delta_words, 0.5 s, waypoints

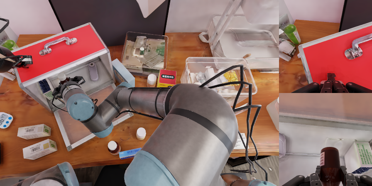R -319 662 379, -50 59 63, -79 0 -62, 41. L -395 492 352, -8 87 48, 99 1 16, 0. Camera 753, 2 89 45, 100 -2 0

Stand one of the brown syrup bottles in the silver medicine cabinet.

R left 21 down 17 away 27 tipaway 0 close 40 L down 3 near 2 tipnear 1 close 1
